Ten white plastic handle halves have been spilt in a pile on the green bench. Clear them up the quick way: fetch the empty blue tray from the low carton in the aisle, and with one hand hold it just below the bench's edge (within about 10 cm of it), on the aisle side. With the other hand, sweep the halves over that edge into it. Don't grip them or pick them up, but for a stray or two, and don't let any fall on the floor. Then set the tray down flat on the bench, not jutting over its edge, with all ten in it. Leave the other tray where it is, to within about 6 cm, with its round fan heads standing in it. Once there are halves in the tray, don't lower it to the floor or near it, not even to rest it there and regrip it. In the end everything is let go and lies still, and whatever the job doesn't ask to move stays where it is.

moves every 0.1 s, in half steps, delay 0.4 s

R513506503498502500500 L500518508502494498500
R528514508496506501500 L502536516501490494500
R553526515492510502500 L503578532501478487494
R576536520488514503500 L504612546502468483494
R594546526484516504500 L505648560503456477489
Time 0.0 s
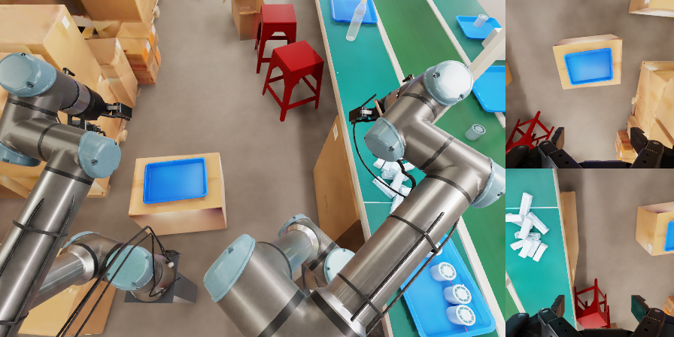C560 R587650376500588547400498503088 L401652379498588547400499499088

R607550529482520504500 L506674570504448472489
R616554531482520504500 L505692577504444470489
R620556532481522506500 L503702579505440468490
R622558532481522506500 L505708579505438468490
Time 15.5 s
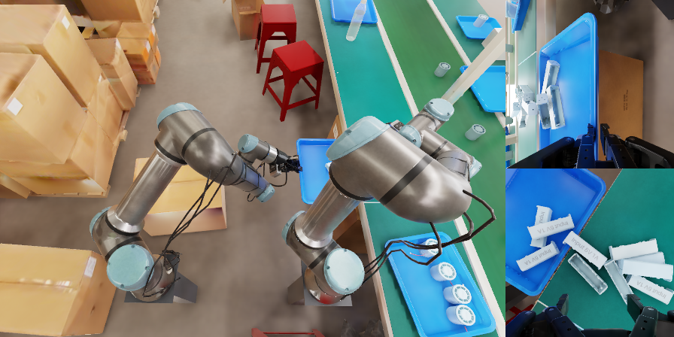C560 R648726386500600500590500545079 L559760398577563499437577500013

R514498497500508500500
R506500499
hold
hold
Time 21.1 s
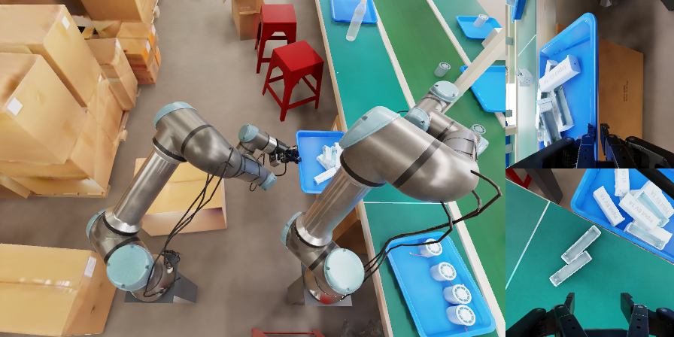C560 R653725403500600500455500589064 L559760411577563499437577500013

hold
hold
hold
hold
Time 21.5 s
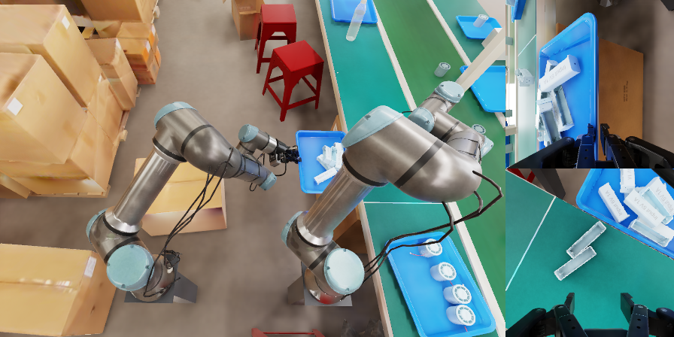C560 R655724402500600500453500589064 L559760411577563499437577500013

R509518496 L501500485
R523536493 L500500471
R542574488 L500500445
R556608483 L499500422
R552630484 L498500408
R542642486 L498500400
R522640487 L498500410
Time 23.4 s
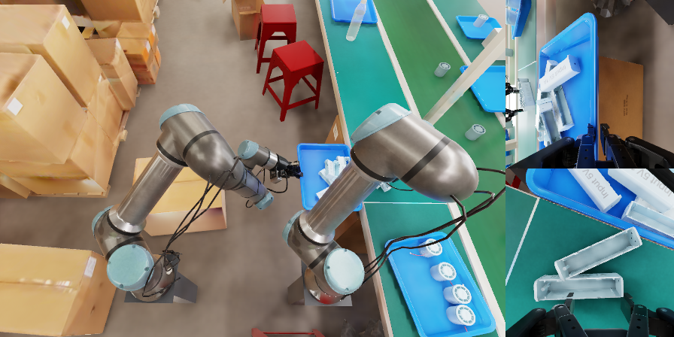C560 R645755388499600499466500594064 L559760391577563499437577500013

R344500488500534500500
R357480493500524500500
R370460496500518500500
R422406499500510500500
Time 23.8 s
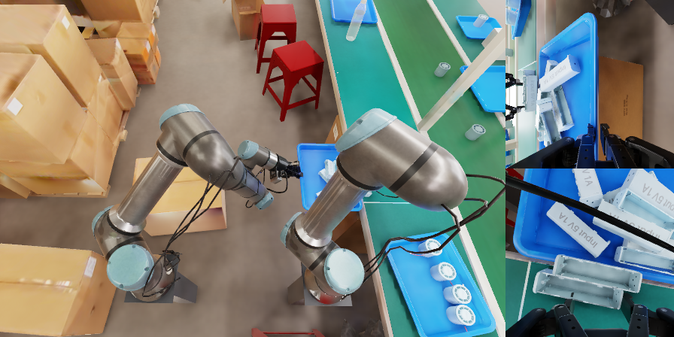C560 R625755383500600500487500599064 L559760391577563499437577500013

R469360499500506500500
R536336498
R588324499
R634332494
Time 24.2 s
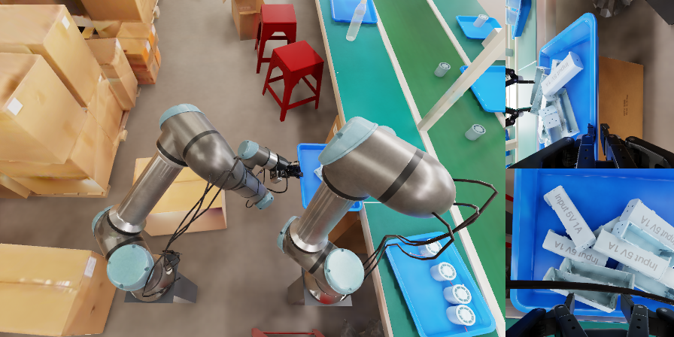C560 R610753382500600500496500600064 L559759391577563499437577500013

R662342492
R670358492
R670370492
R644394492
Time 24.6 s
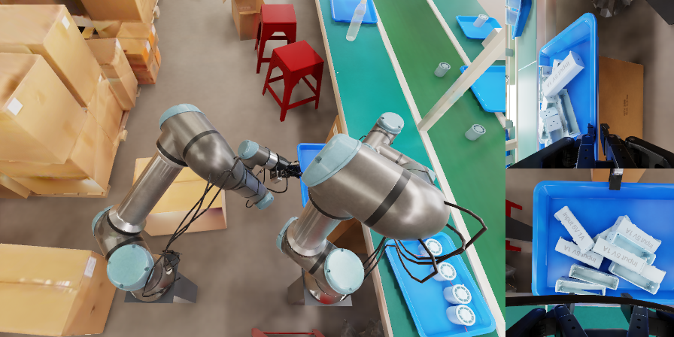C560 R614733382499600499498501600064 L559759391577563499437577500013

R618418494
R577446495
R547468498
R524482499
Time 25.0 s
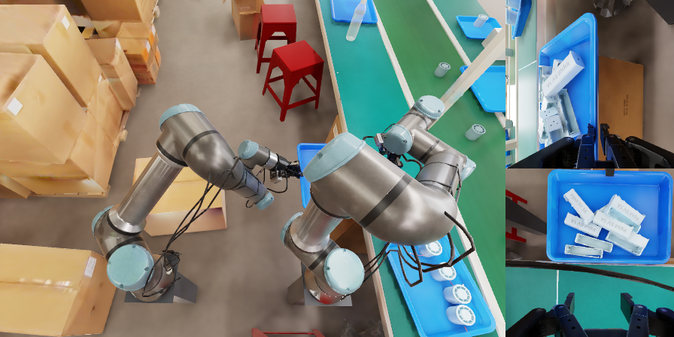C560 R631718382500600500498500600064 L559759391577563499437577500013

R512492499
R506496499
hold
hold
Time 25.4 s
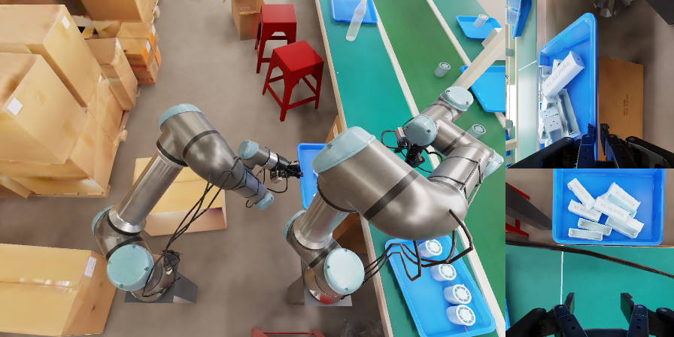C560 R642710381500600500498500600064 L559759391577563499437577500013

hold
hold
hold
L500484500
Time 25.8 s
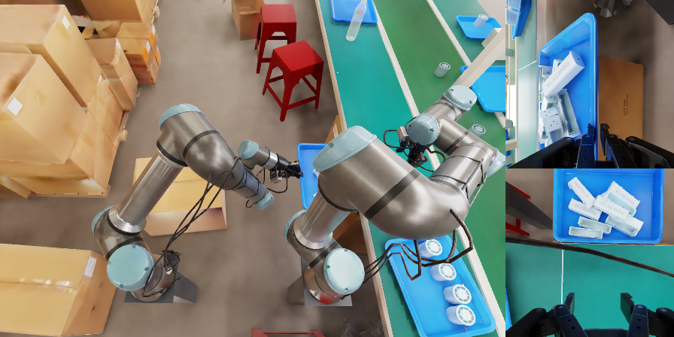C560 R644709381500600500498500600064 L559759391577563499437577500013

L498468500
L498444500
L498420500
L500406500
L502396502
L538406504
L573418504
L616444505
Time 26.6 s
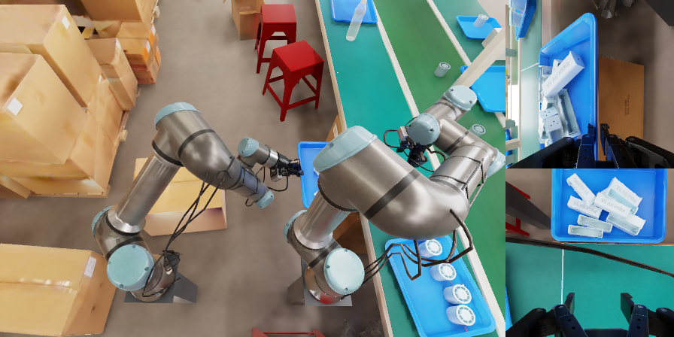C560 R644709381500600500498500600064 L559753391577564499436577500013

L647462506
L666478508
L676494508
L682500506
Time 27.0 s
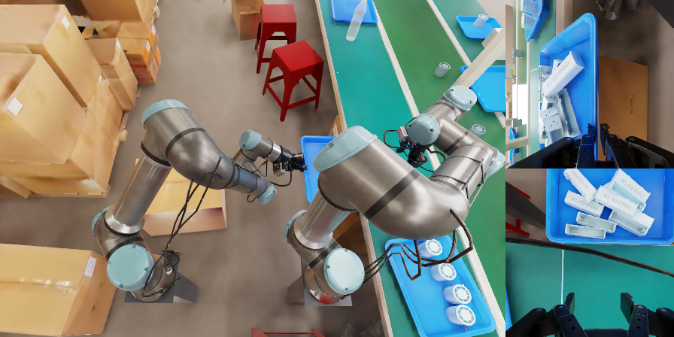C560 R644709381500600500498500600064 L562744392577564499436577500012

L684502506
L686504505
L686504507
L684504506
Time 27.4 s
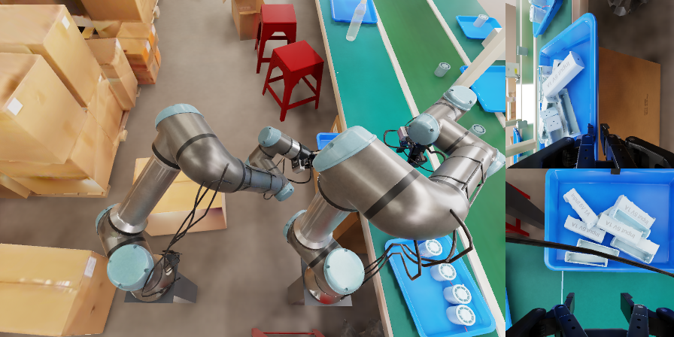C560 R644709381500600500498500600064 L584740393577563499437577500012

L684504506
L669510505
L657516506
L618530504
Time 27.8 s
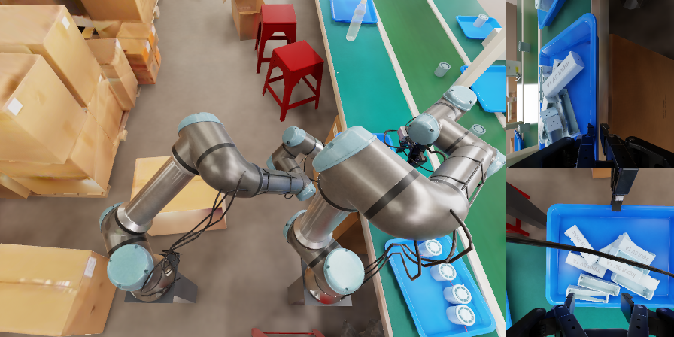C560 R644709381500600500498500600064 L603741394577563499437577500012

L582544502
L547548500
L526548498
L514534499
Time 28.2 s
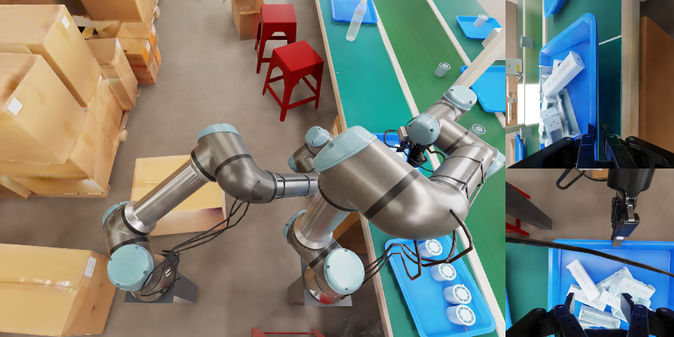C560 R644709381500600500498500600064 L626743395577563499437577500012

L508522498
L504510499
L502504500
hold
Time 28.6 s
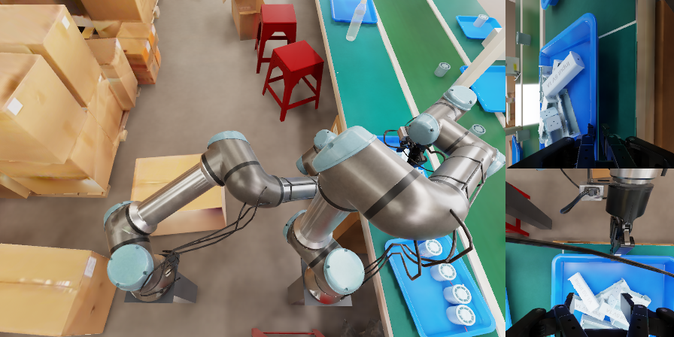C560 R644709381500600500498500600064 L631748395577564499436577500012

hold
hold
L502498500500500500514
L500498500500500500512
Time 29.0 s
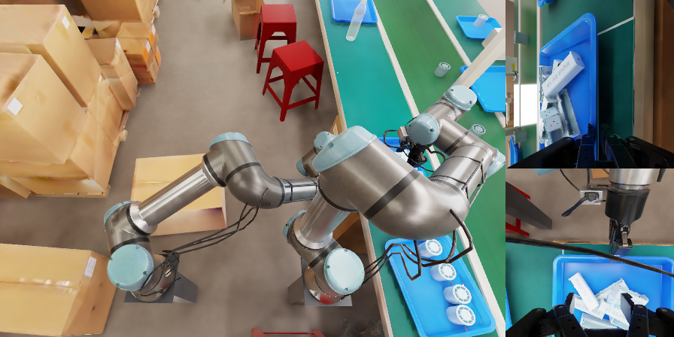C560 R644709381500600500498500600064 L632750395577564499436577500012

L496498501500500500522
L490498500500500500522
L475498499500500500513
L459496501500500502510
L441486501
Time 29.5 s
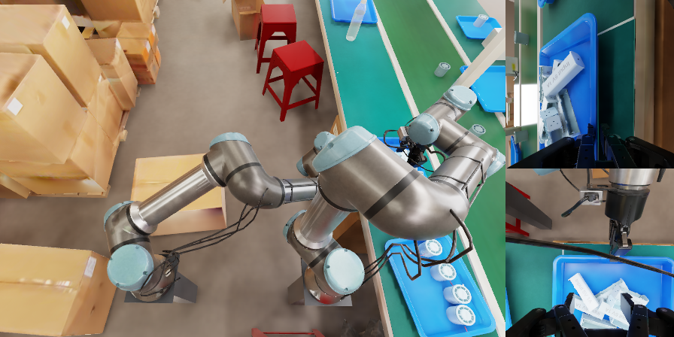C560 R644709381500600500498500600064 L632750395577563499437577500021

L427482502
L410454502500500500521
L400430502500500500521
L394408503500500500539
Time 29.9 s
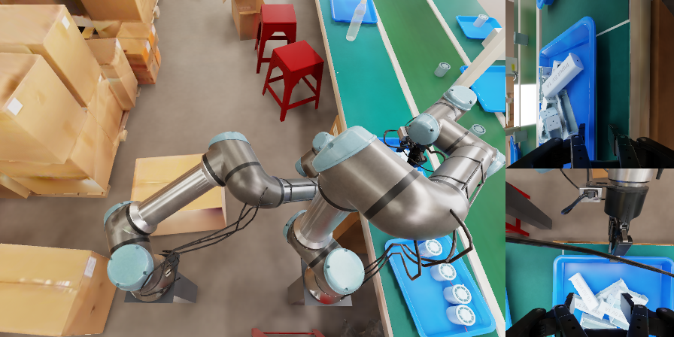C560 R644709381500600500498500600064 L630750394577564499436577500034

L394396503500500500538
L408406502500500500531
L422418501500500500524
L447444500500500500511
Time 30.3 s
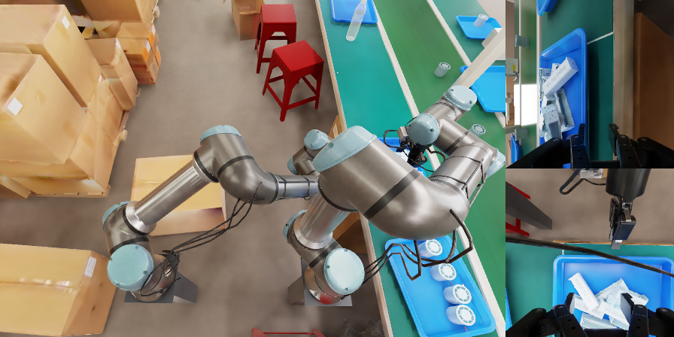C560 R644709381500600500498500600064 L620746394577564499436577500042

L465464500500500500507
L480480500
L488490501
L492494502
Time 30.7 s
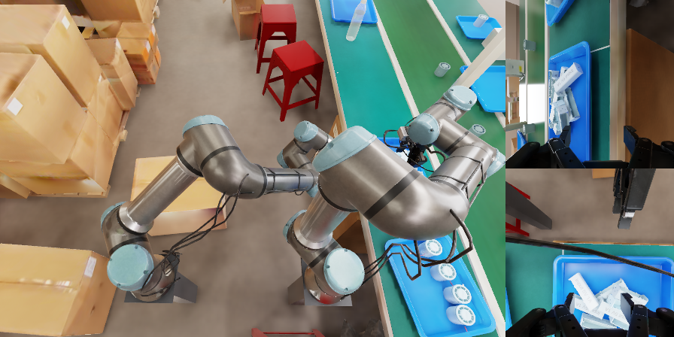C560 R644709381500600500498500600064 L609734395577564499436577500077

L494496501
L497498503
hold
hold
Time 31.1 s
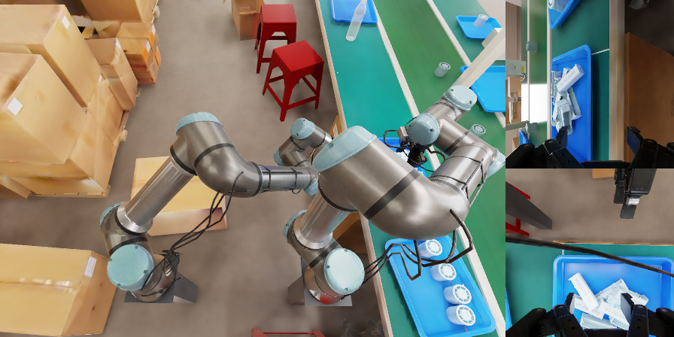C560 R644709381500600500498500600064 L606731395577564499436577500081

hold
hold
hold
hold
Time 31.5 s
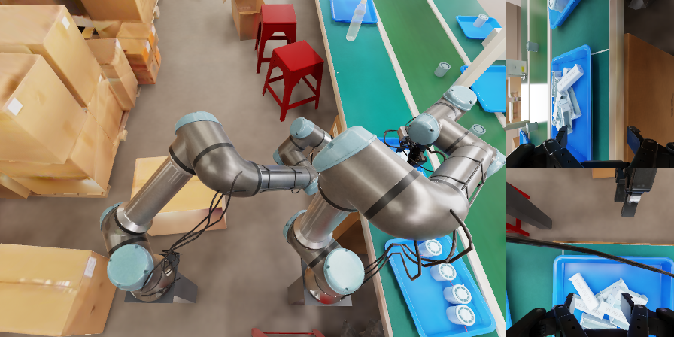C560 R644709381500600500498500600064 L606731395577564499436577500081

hold
hold
hold
hold
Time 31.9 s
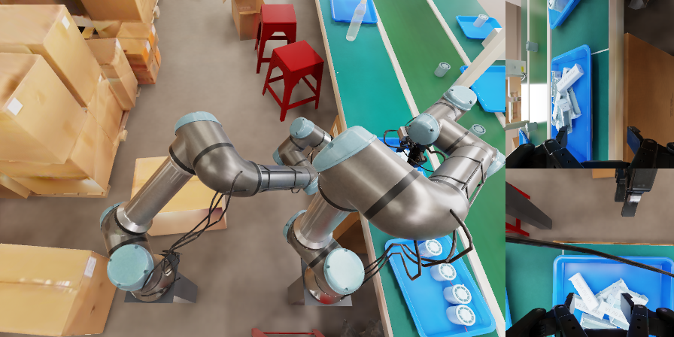C560 R644709381500600500498500600064 L605731395577564499436577500081

hold
hold
hold
hold
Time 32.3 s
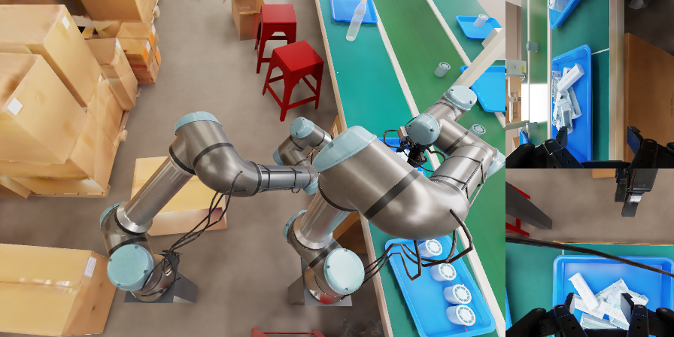C560 R644709381500600500498500600064 L606731395577564500436577500081

hold
hold
hold
hold
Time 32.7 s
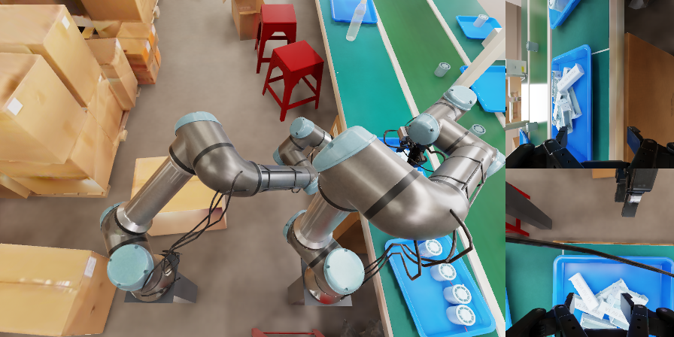C560 R644709381500600500498500600064 L606731395577564499436577500081

done
